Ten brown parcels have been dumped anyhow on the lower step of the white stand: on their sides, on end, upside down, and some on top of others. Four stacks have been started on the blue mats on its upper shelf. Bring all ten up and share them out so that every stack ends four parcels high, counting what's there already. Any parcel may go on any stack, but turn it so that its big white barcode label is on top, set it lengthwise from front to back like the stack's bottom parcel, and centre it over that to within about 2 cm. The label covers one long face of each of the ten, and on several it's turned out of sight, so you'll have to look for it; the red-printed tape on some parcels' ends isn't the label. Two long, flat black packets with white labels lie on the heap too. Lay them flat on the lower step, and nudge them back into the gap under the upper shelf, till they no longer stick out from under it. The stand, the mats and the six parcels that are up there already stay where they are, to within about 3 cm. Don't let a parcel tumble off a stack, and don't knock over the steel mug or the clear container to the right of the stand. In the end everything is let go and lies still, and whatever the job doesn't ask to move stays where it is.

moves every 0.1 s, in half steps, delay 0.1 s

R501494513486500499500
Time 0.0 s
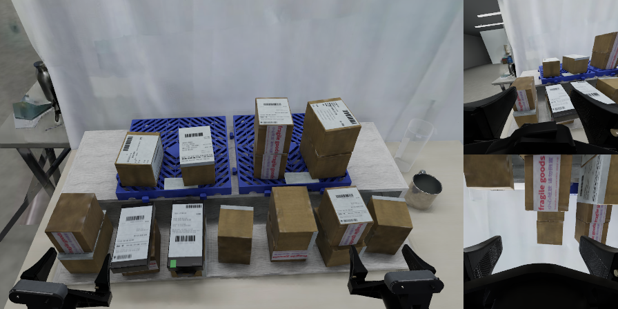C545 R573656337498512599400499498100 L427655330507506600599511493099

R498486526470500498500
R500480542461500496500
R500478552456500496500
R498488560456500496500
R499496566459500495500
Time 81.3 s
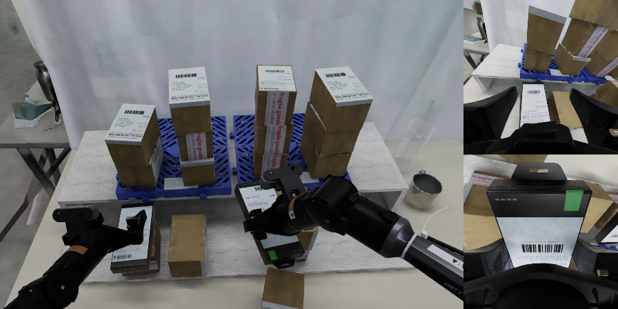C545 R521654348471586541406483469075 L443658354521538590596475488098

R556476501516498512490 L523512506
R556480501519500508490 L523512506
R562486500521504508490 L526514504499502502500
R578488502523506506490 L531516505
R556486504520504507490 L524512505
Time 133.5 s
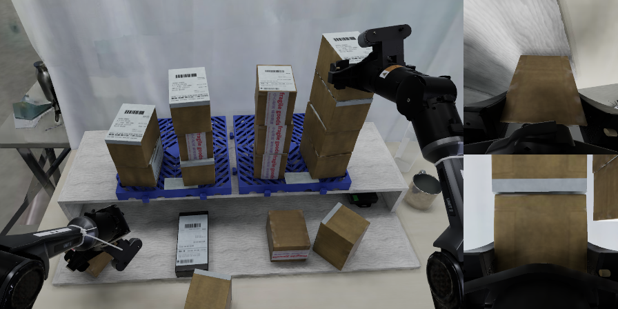C545 R562596409485535593401499485078 L414692356451583526454501411089

R502506501 L496510492
R502506501 L496506495
R502504501
R501504498
R500504500
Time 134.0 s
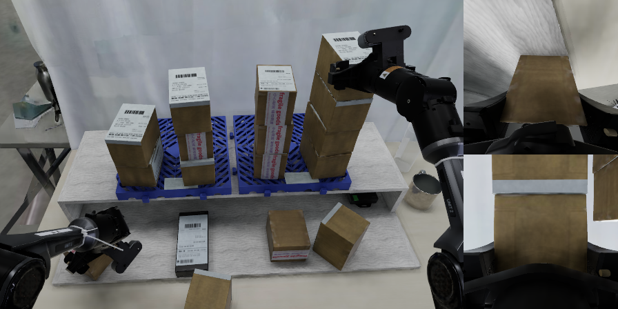C545 R562596409485534593401499484078 L414693355451584524454499411089

R500504500
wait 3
R500502500498500499522 L500500500500498500514
R500502500498500499522 L500500500500498500510
R500502500498500499516 L500500500499498502509
R500510503
R500516503
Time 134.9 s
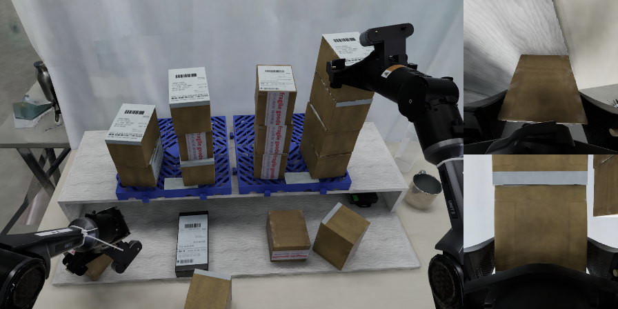C545 R562594409485532593401499485099 L413693355451584524455499411098

R500514503
R500514503
R500514503
R500512503
R501506491 L512484494
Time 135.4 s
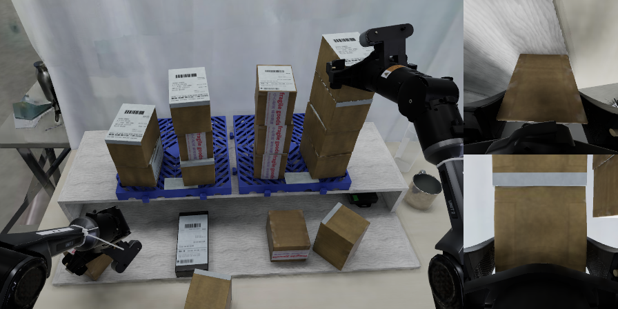C545 R562595409485533593401499484099 L413693355450583524455499411098

R504502478 L524466488
R506500465 L541448478505496494500
R507496453498500499500 L553436471508492489500
R506496460 L546450474508492489500
R507510453494496495500 L548460471512484484500
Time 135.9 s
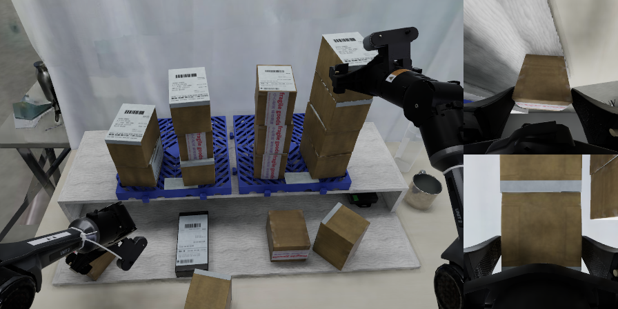C545 R563595403486534593401500485099 L420685352451584524459502409098

R505526445489496492500 L555466468516476477500
R505546439483494490500 L559470466519468470500
R502558440481492489500 L559476466522466466500
R503570445478490486500 L558480468520464465500
R499574450478490486500 L557484469519464467500
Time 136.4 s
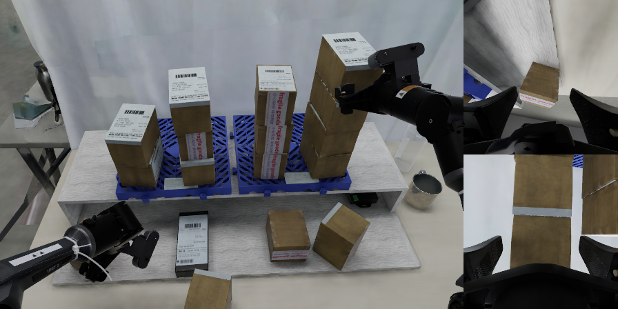C545 R564603393485545588402506481099 L430680346461588525480519404098

R498576454477488488500 L554486470517464466500
R500576456477488488500 L554486470516464465500
R499576457475488487500 L553486471515462466500
R499576457475488487500 L553486471513462465500
R500574458477488488500 L552486473512462467500
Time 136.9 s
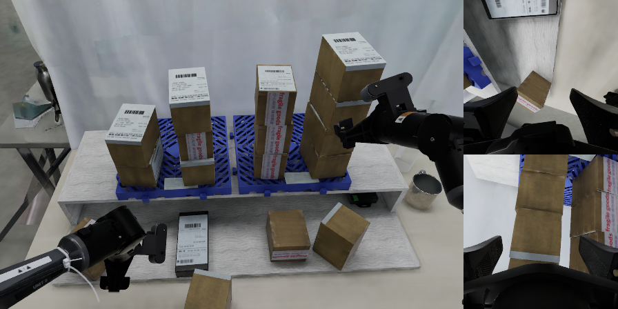C545 R565619384484561578405511472099 L439678340473593526510529405098

R504576461478486486500 L552484476510462465500
R504574461477486488500 L552484476510460465500
R503572462477486488500 L551482477510460465500
R503570462475484490500 L551482477509460467500
R505570462475484490500 L550480479507460466500
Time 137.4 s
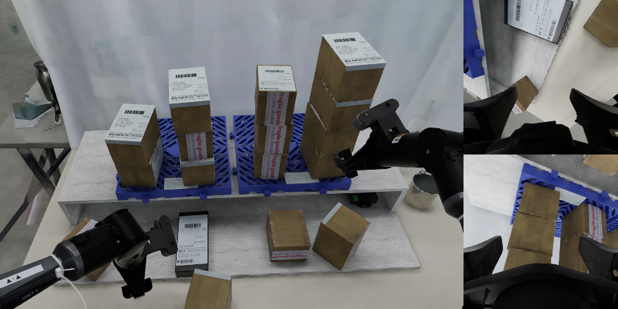C545 R566634377484574565409514462099 L448676335485595526542530414098

R507570463475484490500 L551480480507460466500
R507570466475484490500 L552478479506458467500
R508570469474482491500 L558478478506458467500
R508572471473482490500 L562480478503458468500
R506576472471480492500 L569482476502458470500
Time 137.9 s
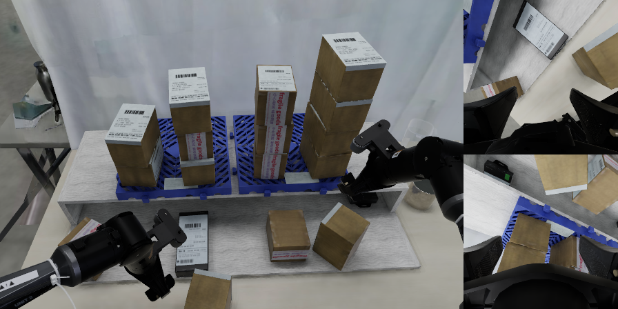C545 R569646371484584551415515449099 L458673331496596527569522431098

R503578472470480493500 L576484473501456471500
R502578474470480493500 L581490470499456474500
R498576476472480494500 L585496468496456475500
R496572478474482496500 L582500468495458479500
R497564480476484495500 L574502469496462482500
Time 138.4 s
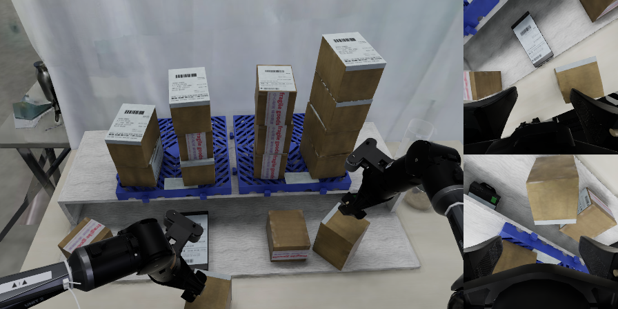C545 R569660366483592534423509437099 L474671326503596526589509456098

R498554482478486496500 L562502476496470485500
R497540483484490498500 L542502483498480489500
R496536485487490498500 L535504486499484492500
R496534485487490498500 L532506486499488492500
R495536486487492498500 L533508489499488492500
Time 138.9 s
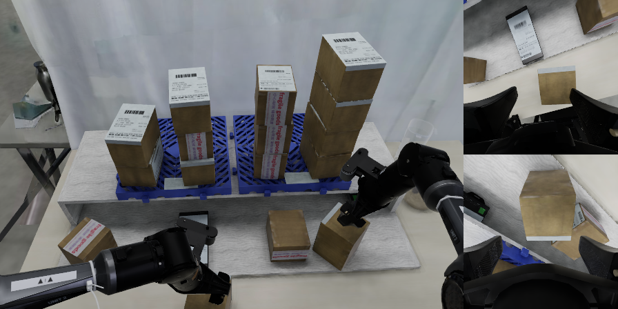C545 R569666365482595526427505432099 L482672322504597525596504471098

R495534486487492498500 L529506491499490492500
R496530485488494499500 L529506491499492492500
R495528486490492497500 L529504491499492492500
R495528486491492499500 L530504492501492491500
R495528486490492497500 L530504492501494491500
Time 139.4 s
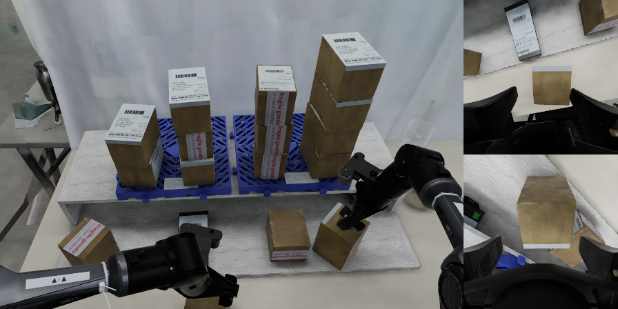C545 R569670364482596521429502430099 L485674321503597525598502479098

R495524486491494499500 L526502494501496491500
R495518489493496500500 L521500498501500491500
R495516489494496501500 L517498500500502493500
R495514489494496501500 L514498501502502494500
R495514489 L513498499502502494500
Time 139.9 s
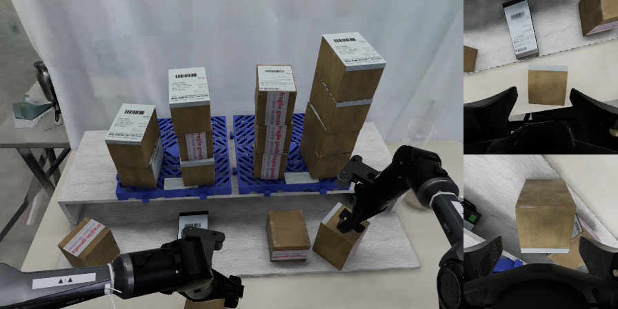C545 R569671364482597519431502428099 L486675320504597525598501481098

R494514491 L513498499502502494500
R496510492 L511498498
R496506495 L506498499
R497502498
hold
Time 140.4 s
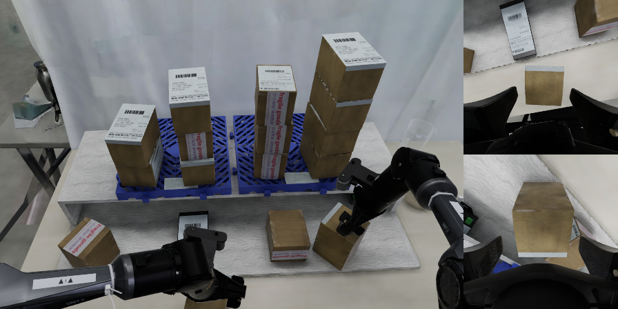C545 R569673363482597517431500428099 L488675320506597525598499480098

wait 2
R497526500496502495500 L502526501494500501500
R493552503493502490500 L502552504489502502500
R495566504489502487500 L499568504485502504500
R503562510492504487500 L496570505484502505500
R506550509495504489500 L495560504485500504500
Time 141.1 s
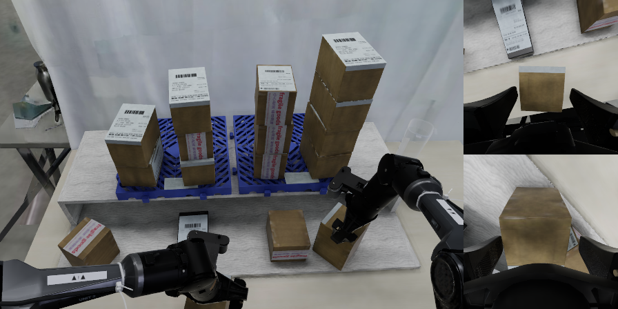C545 R567682362486599510432498427099 L489682320506598520598498480098

R506530509500504493500 L494540501489500505500
R504524508500502493500 L494534501492500504500
R504522508500502493500 L494530501492500504500
R504522508499502494500 L494532501492500504500
R504520508499504494500 L493530500492500504500
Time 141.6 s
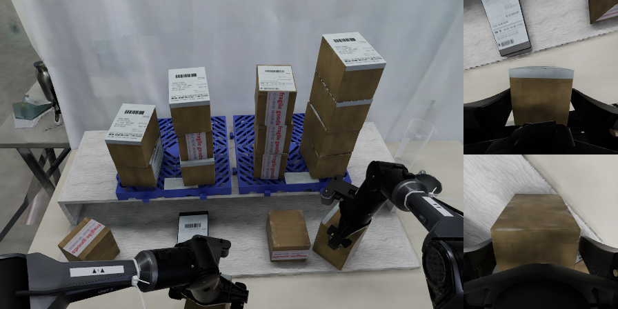C545 R567688362490599507432498427099 L489688321505599515598498480098

R504518508 L493528500493500503500
R504518508501502496500 L492528501493500503500
R504518508501502496500 L492528501493500503500
R503514507 L493524500495500504500
R504508505 L491516499495500504500
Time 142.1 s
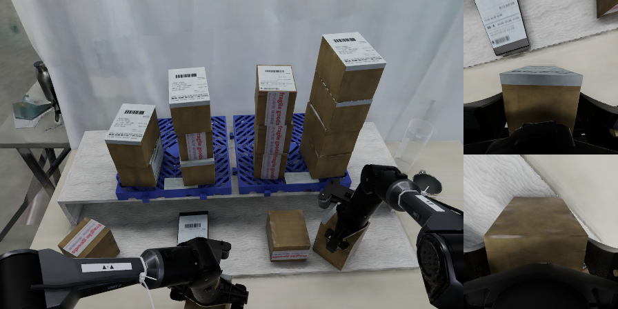C545 R567692362492600505432498427099 L489692321505599512598497480098

R505502506 L491512499
R505500506 L491510499
R505500506 L491508499
R505500506 L491508499
R504500505 L494508498
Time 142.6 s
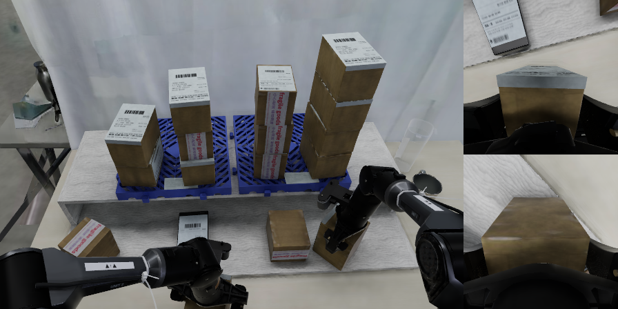C545 R567692362492600506431499427099 L489693321505599511598498480098

R503500502 L494506498
L497502498
hold
hold
hold
R500500500498500499461 L500500500500500500461
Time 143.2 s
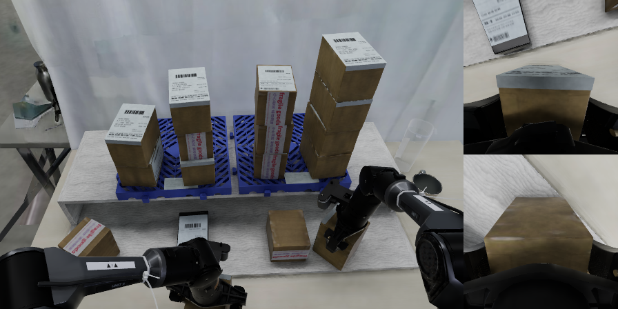C545 R567692363493600507431500428099 L488694321504599510598498480098

R500500500498500499461 L500500500500500500461
R500500500500500500475 L500500500500500500475
R500500500500500500480 L500500500500500500480
R500500500500500500480 L500500500500500500481
R500500500500500500481 L500500500500500500482
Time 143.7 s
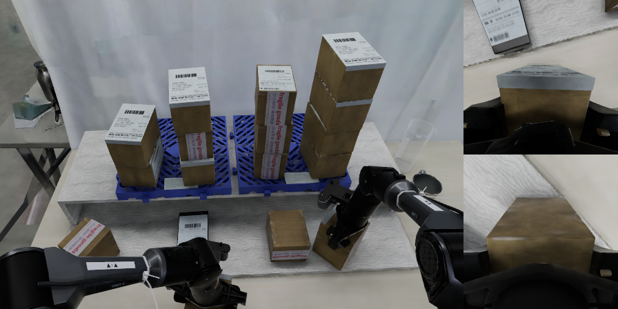C545 R567692363493600507431500428079 L488694321504599510598498480078

L500500500500500500482
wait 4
R499480494 L499482504
R501458488 L500466507
R500428483506500502490 L502442511506504492490
R497398480512500504490 L503420517509506484490
R493368490530500507490 L506400522517508473490
R491354496540500509490 L508392523522510466490
R490354497549500511490 L508394523527512463490
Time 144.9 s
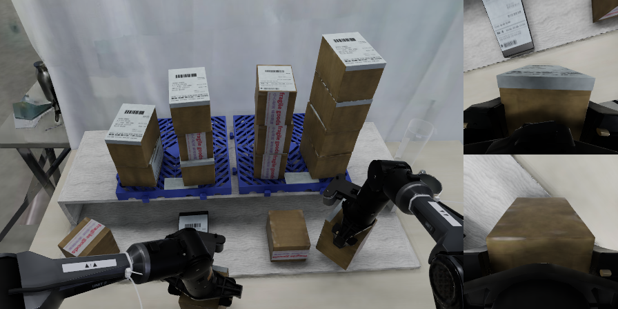C545 R567677358492599513431504427079 L487683323511598514597492477078

R487356498552500510490 L505400521527512463490
R484360501555498510490 L505406521530512462490
R483362503556498511490 L508406523533512462490
R481364506558498512490 L507402525535512461490
R481362509559498513490 L508400526536512460490
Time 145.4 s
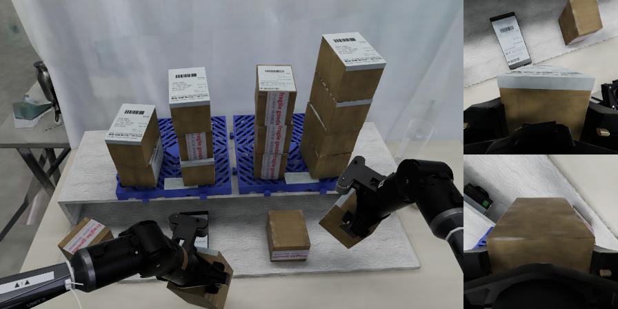C545 R565655356487591540431521431079 L485668326531591527592478467078

R481360513562498513490 L507398527538510461490
R481356516565498512490 L507396527540510462490
R479356515565498512490 L503392530541508463490
R479354515565498515490 L501390530544506463490
R478354514567498516490 L499386532546504464490
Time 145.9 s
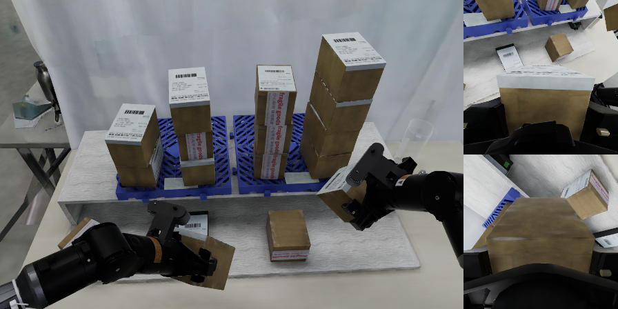C545 R562636357481574565430536439079 L483655329548577541585470456078

R476352512568498519490 L495384534546502464490
R475354511568498519490 L490380537549500466490
R476358510566498521490 L486376537551500467490
R474364508565498522490 L482374539552496469490
R473370507564496524490 L476372540551494470490
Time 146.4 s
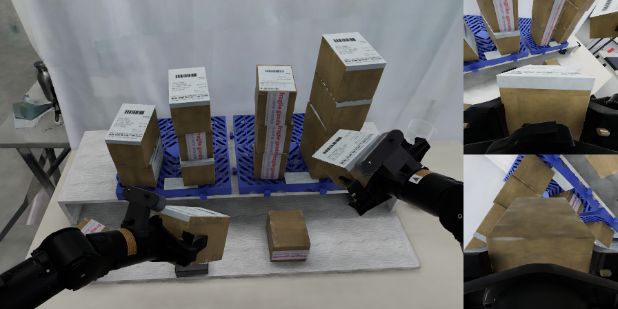C545 R557617360473547584426546451079 L479641335558558557581470449078

R469374505563496528490 L470370545552490473490
R469374505561498532490 L464370546552488476490
R472374504557500537490 L458368548552484476490
R475376504555502540490 L451366551552482479490
R476380505553504543490 L447364553551478480490
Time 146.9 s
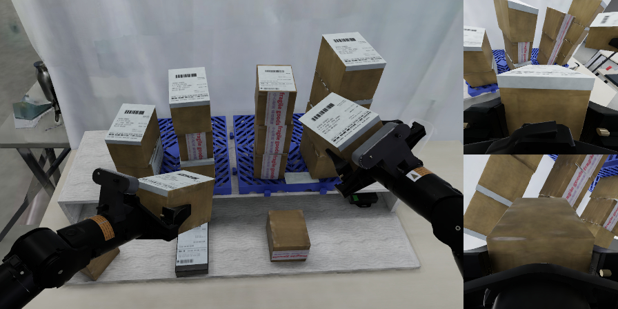C545 R548602364463516592420545460079 L471629345555540574584476451078

R477384508548506547490 L443362555552476483490
R487400508537508541490 L450374545546478484490
R497420508525510533490 L463390535541484488490
R505434504518510526490 L475408524533490489490
R509442501516510522490 L482416519529492491490
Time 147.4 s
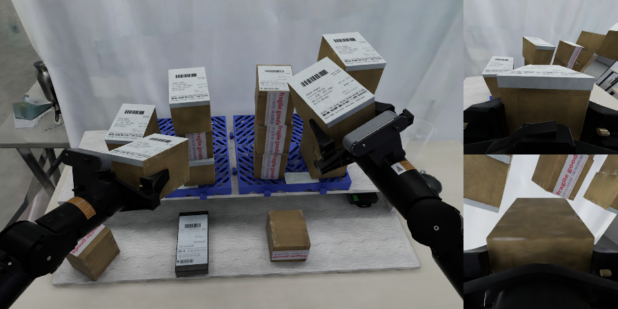C545 R542591367463492592412535467079 L461619354545526585589481459078

R508444499513510519490 L484420515527494490490
R511444495513510517490 L485422514527494490490
R512446497514510515490 L488422513527494490490
R514444495514510515490 L488420513527494490490
R515442496514510515490 L486422512527494490490
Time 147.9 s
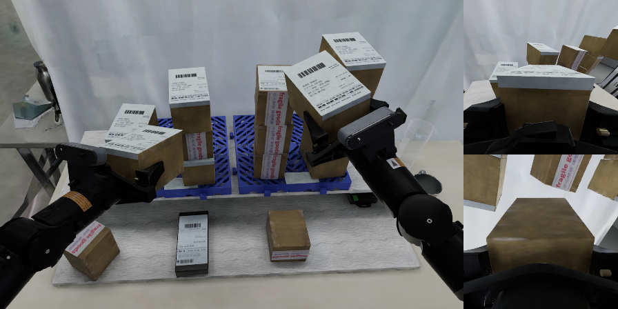C545 R539590368465488593409528469079 L460617356543524587590482461078

R516444492513508512490 L490424507526494492490
R517448490513506509490 L492426504524496490490
R518450488513506507490 L495428504524498490490
R518452488511506508490 L499430502523500492490
R518452488511506505490 L499430502523498492490
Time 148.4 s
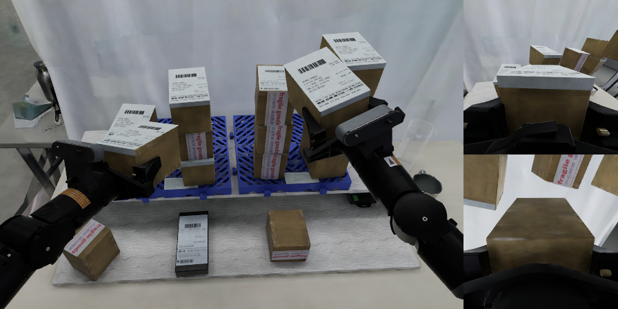C545 R539588369466487593408526470079 L459616357541522588591483462078

R518452488513506507490 L497430500523498489490
R517460490511504505490 L494440501519498491490
R511474491506502505490 L500460497514500495490
R506484492 L500480497507500497490
R505490494 L498492496
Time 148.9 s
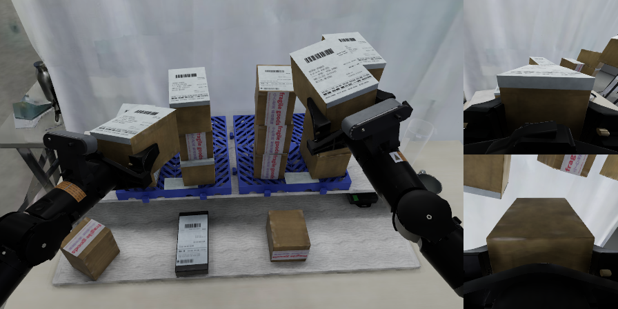C545 R541583368468482593407525473079 L458608358541513590591483461078

R502496497 L498496496
L498498496
hold
hold
hold
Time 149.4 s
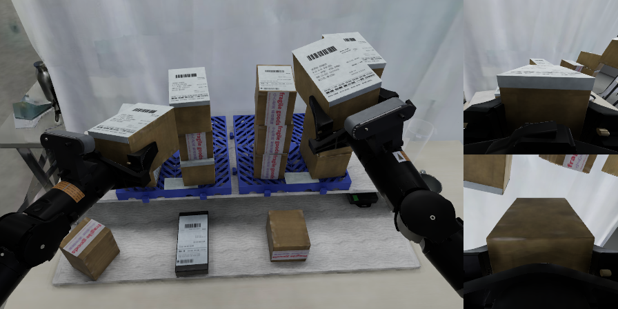C545 R541582368469481593407525474079 L458607358541512591591483461078

hold
hold
R485490511499504509490 L485494517504494501490
R474480523498508520490 L471484533509488501490
R465476541492516529490 L456476554515480503490
R465484556486522529490 L452474569516478502490
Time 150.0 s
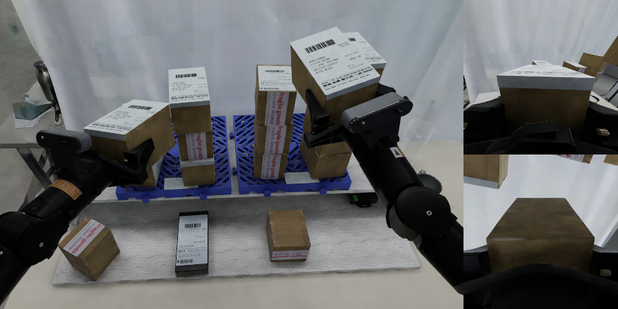C545 R539578369473478594404516476079 L454605361536508593593485465078

R470496548486518519490 L462482559512482501490
R469502554485520514490 L466488564512484504490
R462502563485520511490 L464492573512482504490
R465502556487518508490 L470496565510486503490
R462510563488516503490 L471502571512486504490
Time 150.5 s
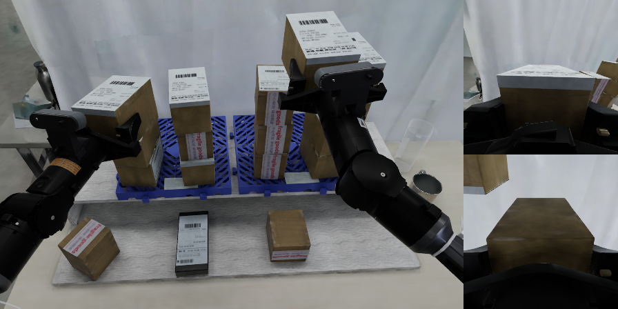C545 R534575381492484598400499491079 L447602374524501597597490476078

R461512571490516500490 L474508577512486504490
R462512563491512499490 L480508569511488505490
R462518569494510495490 L486516571511488505490
R463520575496508495490 L488522575513488507490
R466518567499506494490 L486520567511488505490
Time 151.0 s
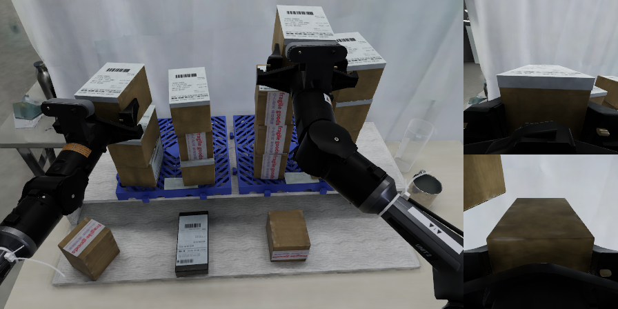C545 R529577395502490599400496502079 L443605387517494598598496483078

R472534563500504493490 L488532561509488504490
R476542557502504494490 L491538553509490504490
R480542552502502494490 L492540549509490504490
R480540538505500494490 L493544537504494501490
R484534523505496494490 L495546524
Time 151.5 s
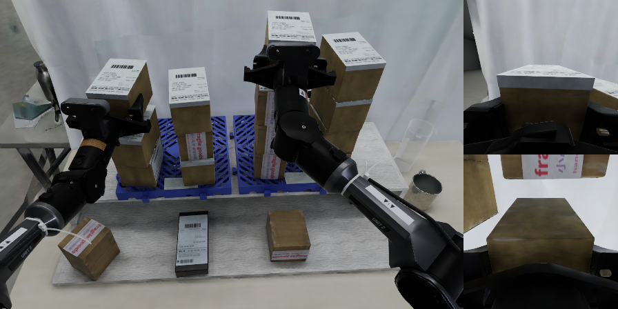C545 R527585406507492599400497507079 L442611398511488599599499489078

R485530514504496495490 L497544515
R485530511502494494490 L497540510
R483528510502494494490 L496534509
R483530510501494491490 L497530508
R483528510501496491490 L497530508
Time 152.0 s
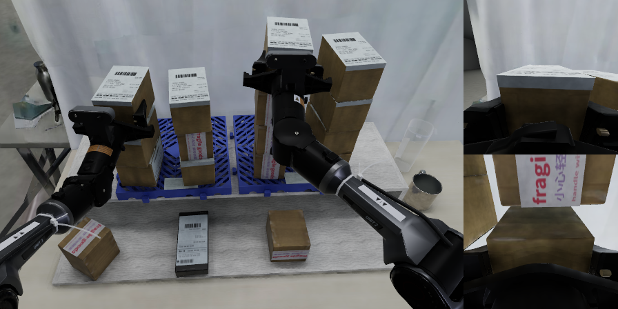C545 R527589407507490599400496506079 L442617400511488599599498489078

R486528509500496493490 L497530508
R486528509500496493490 L497530508
R487524508500496493490 L496526505
R486518505500496493490 L496520502
R486514505500496493490 L496516502
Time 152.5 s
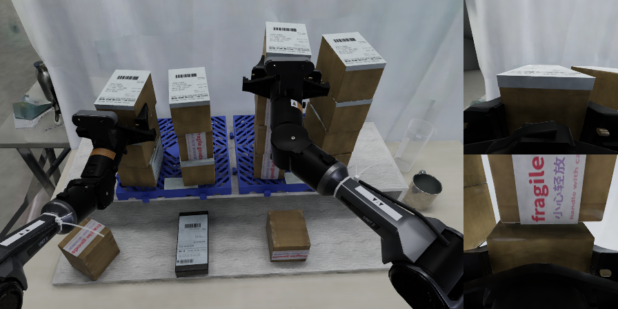C545 R527592408507490599400496506079 L443619401511488599599498489078

R486512505499496492490 L496514502
R486512505500496490490 L496514502
R488512503500496490490 L496514502
R490510503500498493490 L499512502
R493508503 L499508502
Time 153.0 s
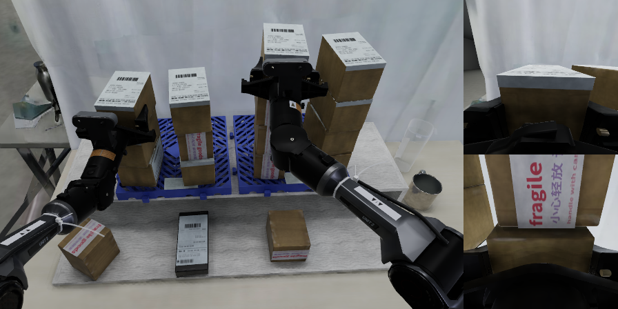C545 R525593408505490599400499504079 L442621401511489599599498489078

R496504502 L500504500
hold
hold
R498502499500500500521 L500502500499500502522
R498502499500500500521 L500502500499500502522
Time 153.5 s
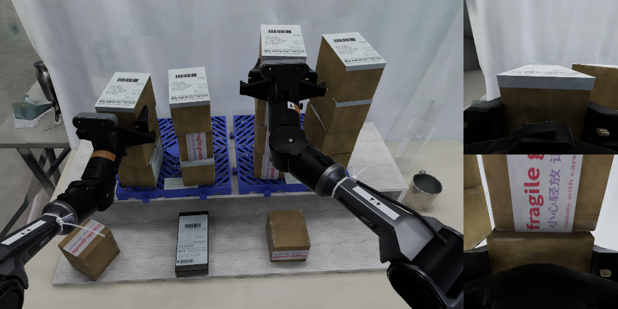C545 R525593409504489599400500504084 L442621401510488599599498489083

R500502500500500500515 L500502500499500502516
R500506500 L502514501494500501500
R500508500 L502520501492502501500
R500506500 L500518503492502501500
R502506501 L500518503493500500500
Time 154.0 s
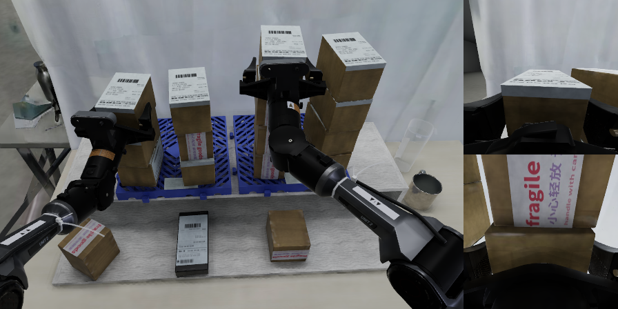C545 R524592409504488599400501504099 L442619401510486598599499489098

R502506501 L502514501
R502506501 L500510500
R500508483 L497510480
R499512464 L495512459
R499520447497500500500 L495514435
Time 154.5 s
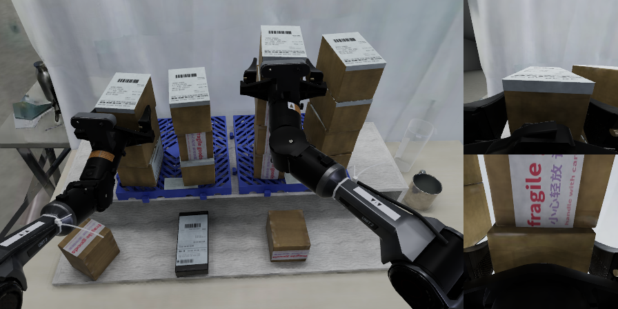C545 R525593407504489599400500504099 L441621398510489599599499490098

R496528438496498499500 L497512419
R497524449 L499506433
R498536454494498498500 L502510432502500497500
R497548456492496497500 L504518429501500496500
R497560453492496497500 L504528419502498494500
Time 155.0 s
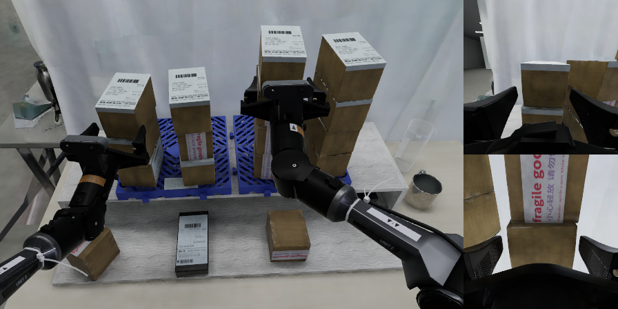C545 R525599395503493600400499503099 L441624383510490599599498489098

R497544466494496498500 L501518444
R498546469494496498500 L506526450502498494500
R498552469492494497500 L513538448497500493500
R497564463491494496500 L516552437496500492500
R497546473494496495500 L507536456497498493500
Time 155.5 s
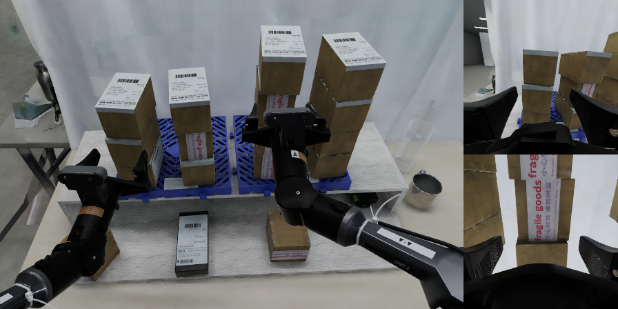C545 R525610388499500600400499499099 L444632371511493599599493489098

R499548474494496495500 L511538461496498495500
R498556472492494497500 L516546460494500495500
R500570466490494497500 L522562452490502497500
R498550476492494497500 L512544467492500497500
R500550476494494495500 L515544469490502500500
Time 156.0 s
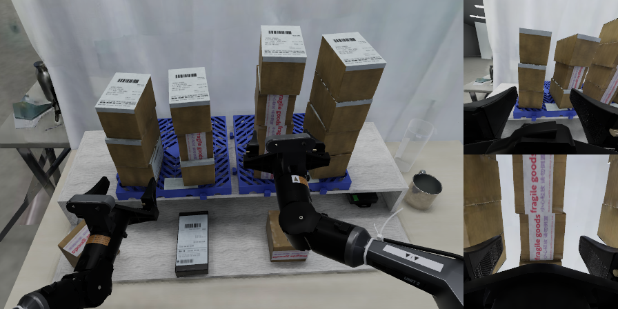C545 R525622382496507600400500496099 L447643363512499599599489488098

R503556472492494497500 L522552466487504501500
R500570466490494497500 L528566461483506503500
R501576464488494496500 L528574461479506505500
R507576463488494496500 L529578464480504508500
R509574464490496497500 L531578468479506509500
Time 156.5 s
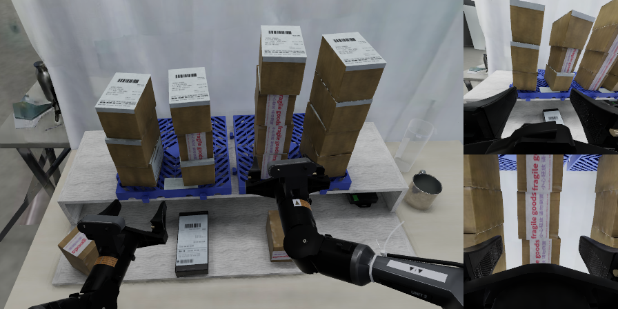C545 R525636376493515599400500492099 L454654355518510598598487484098

R511574464488496499500 L529580469478504514500
R513574462488496499500 L531582468477504515500
R515570462488496499500 L529578469477504515500
R515570462487498501500 L527578470475500517500
R518572461487498501500 L529580469477500518500
